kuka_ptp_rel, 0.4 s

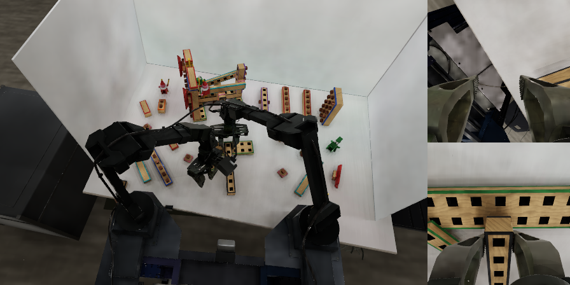R joints 36 38 -5 7 68 27, 329 0 54, -23 -3 -97, 11 -99 0, 31. L joints -43 4 38 -18 66 91, 141 77 130, -39 -2 -92, 77 -56 -31, 47. Camera -197 31 996, 50 3 -87, 7 -100 1

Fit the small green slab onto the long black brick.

R: GRIP(0.0)
L: PTP_REL {A1 -1.73, A2 1.45, A3 -0.21, A4 6.01, A5 -4.43, A6 -1.68}
L: GRIP(47.9)
